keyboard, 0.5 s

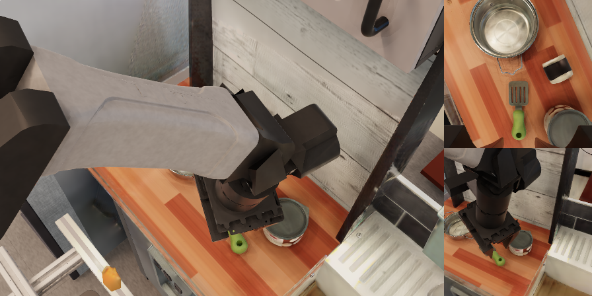R 24 621 278, -10 94 33, 95 0 30, 40. Camera 676, 0 83 55, 100 0 0

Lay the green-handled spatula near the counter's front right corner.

> a3 f22 w8 q1 x1
